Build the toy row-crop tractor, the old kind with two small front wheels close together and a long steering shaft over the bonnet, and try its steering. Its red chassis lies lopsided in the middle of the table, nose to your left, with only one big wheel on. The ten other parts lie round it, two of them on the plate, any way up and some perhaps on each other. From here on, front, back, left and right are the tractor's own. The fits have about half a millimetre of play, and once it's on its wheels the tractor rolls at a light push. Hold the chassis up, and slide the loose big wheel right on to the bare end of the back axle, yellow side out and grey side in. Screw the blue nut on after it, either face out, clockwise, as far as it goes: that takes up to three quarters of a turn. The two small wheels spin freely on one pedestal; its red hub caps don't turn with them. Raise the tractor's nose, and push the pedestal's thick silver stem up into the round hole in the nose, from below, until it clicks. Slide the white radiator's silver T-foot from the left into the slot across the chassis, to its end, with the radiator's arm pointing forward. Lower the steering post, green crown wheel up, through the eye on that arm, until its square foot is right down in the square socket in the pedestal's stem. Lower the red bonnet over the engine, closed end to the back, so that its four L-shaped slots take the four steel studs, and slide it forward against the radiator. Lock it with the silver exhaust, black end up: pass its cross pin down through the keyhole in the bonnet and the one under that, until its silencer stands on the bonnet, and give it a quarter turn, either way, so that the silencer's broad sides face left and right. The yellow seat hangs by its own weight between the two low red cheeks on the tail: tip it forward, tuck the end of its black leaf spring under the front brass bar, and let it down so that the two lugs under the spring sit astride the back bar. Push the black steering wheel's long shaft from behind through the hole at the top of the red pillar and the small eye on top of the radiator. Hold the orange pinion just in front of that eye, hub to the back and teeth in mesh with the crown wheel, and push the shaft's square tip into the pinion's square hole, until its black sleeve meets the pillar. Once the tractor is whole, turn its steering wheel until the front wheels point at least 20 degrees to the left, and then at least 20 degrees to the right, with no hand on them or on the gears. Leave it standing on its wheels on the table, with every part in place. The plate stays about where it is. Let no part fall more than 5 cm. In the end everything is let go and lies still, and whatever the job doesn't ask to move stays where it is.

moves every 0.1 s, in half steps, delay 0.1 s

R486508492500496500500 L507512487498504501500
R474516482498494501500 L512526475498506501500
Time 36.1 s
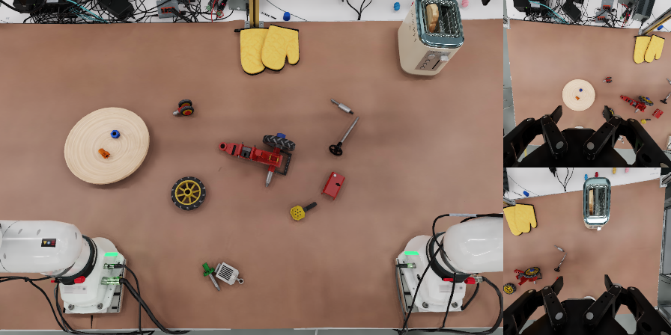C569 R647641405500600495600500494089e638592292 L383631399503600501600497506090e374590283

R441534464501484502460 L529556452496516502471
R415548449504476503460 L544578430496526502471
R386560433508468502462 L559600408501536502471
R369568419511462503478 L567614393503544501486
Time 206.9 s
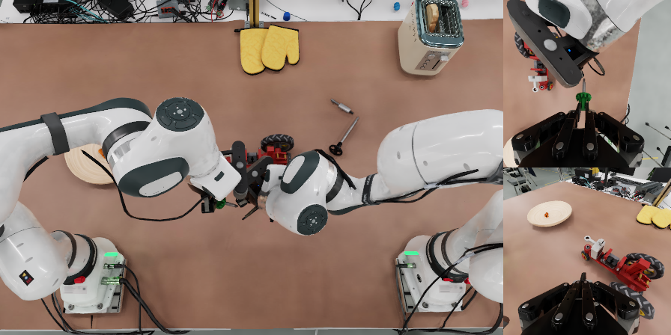C569 R492725323459578548574497567000e603598287 L474690301502599489510489401014e370590255

L496452548504460507490
L496452555504456507490
L496446580499440510490
L495446599496426514490e538492552
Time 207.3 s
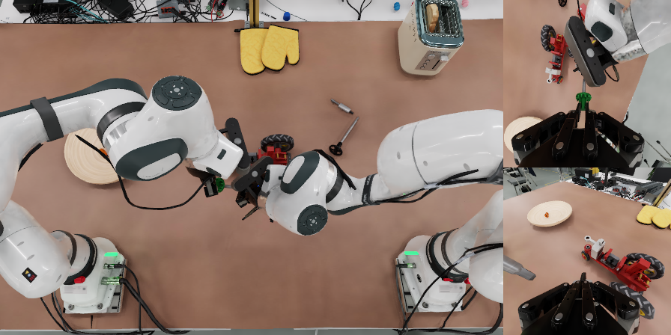C569 R492725323459578548574497567000e603598287 L474683310502600493531493405014e371590256

L495456621487410518490
L500470634478398523490
L508500635466398530490
L515528628458404532490
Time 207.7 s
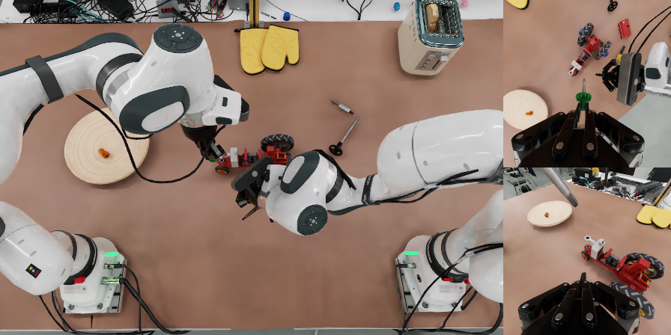C569 R492725323459578548574497567000e603598287 L471677328498599489571494430014e378590265

L522562607448420535490
L524586585442434536490
L523598554439452531490
L523598526439464526490
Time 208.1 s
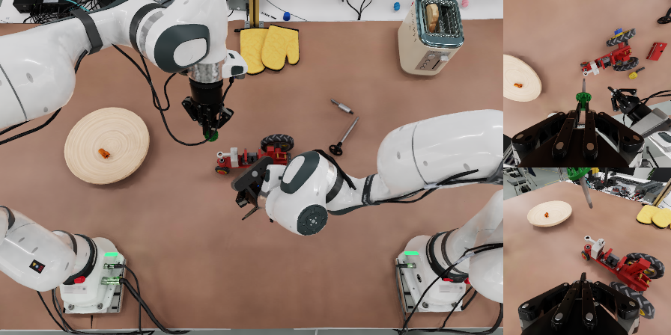C569 R492725323459578548574498567000e603598287 L470687345490593464594497466014e391594291

L524576503448476517490
L522552490458484511490
L521518484473490505490
L518494483485494501490
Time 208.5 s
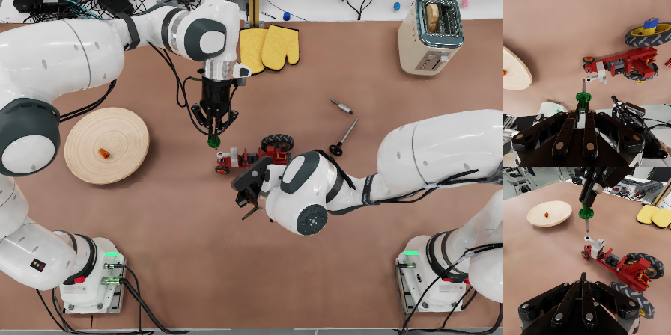C569 R492725323459578548574498567000e603598287 L471703349487580441598500478014e401606311

L515476482493496499490
L513470482495496498490
L512470480495496498490
L511474478495496498490
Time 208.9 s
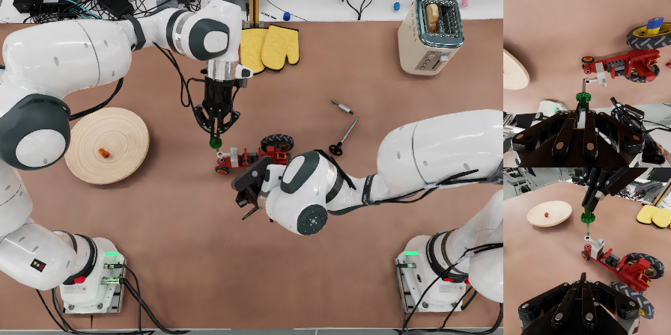C569 R492725323459578548574498567000e603598287 L472705349487578439598500479014e402609314

L511476478495496498490
L509476479495496498490
L507480483
L502484487
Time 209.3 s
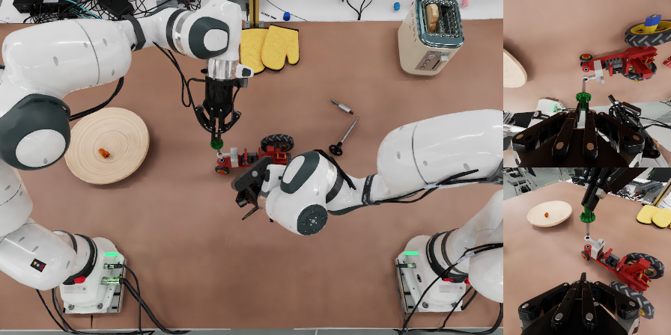C569 R492725323459578548574498567000e603598287 L473703348488577437598499480014e402609314

L500490491
L497494495
L496498497
L495502498
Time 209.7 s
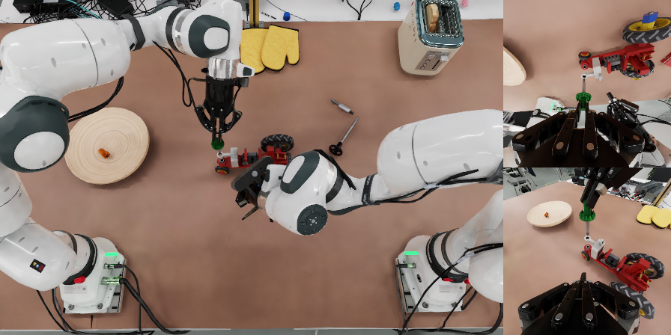C569 R492725323459578548574498567000e603598287 L474701347488577437598499481014e402608313

L496504497
L496504497
L498504496
hold
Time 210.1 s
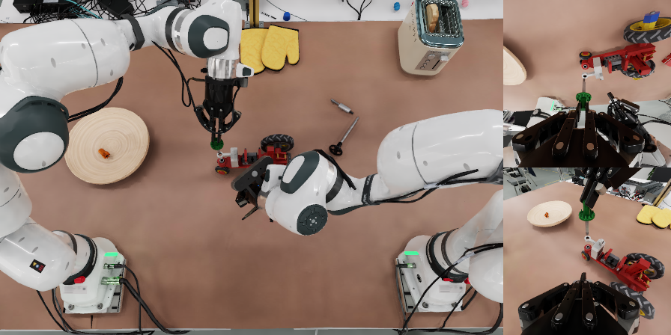C569 R492725323459578548574497567000e603598287 L473701347488577437598499481014e402608313

hold
hold
hold
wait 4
L503506501
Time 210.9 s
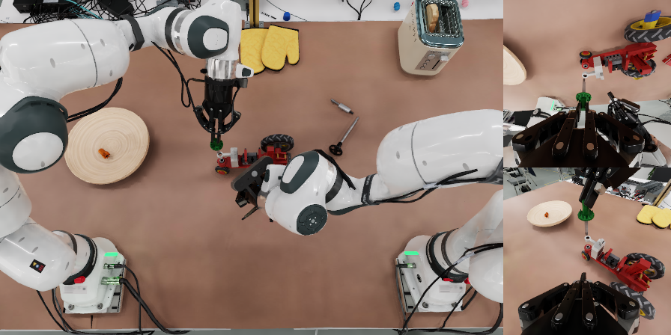C569 R492725323459578548574497567000e603598287 L473701346488577437598500481014e402607312

L501510497
L501514497
L502516499
L502512499
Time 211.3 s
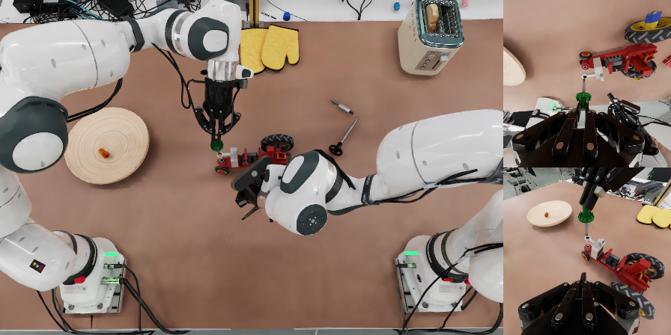C569 R492725323459578548574497567000e603598287 L473703346488577437598500481014e402607312

L503508501
L503504501
L504502503
L504502503
L504502503
L504502503
L504502503
L504502503
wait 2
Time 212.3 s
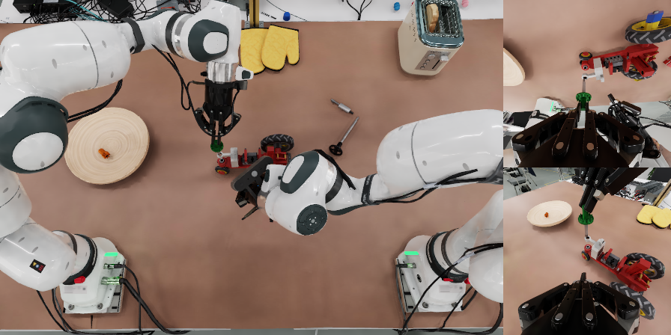C569 R492725323459578548574497567000e603598287 L473704346488577437598499481014e402607312

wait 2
L504502503
L505502504
L505502504
L503502505
hold
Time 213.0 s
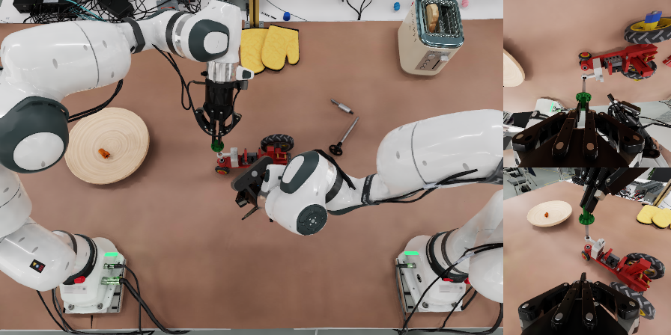C569 R492725323459578548574497567000e603598287 L473704346489577437598499481014e402608313

hold
hold
hold
L496496497
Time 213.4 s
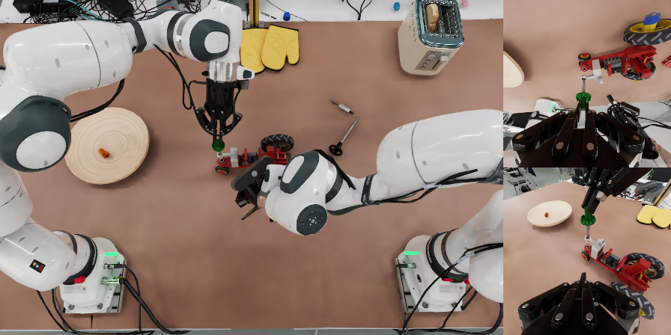C569 R492725323459578548574497567000e603598287 L474704347489577437598499481014e403608313

L496496497
L496498497
L496498497
L496498497
L496498497
L497498499
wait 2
L497500499
L497502499
L497504499
L497506499
L497508499
L497510499
L497512499
L497514499
L497516499
L497518499
L497516499
L497516499
L498514501
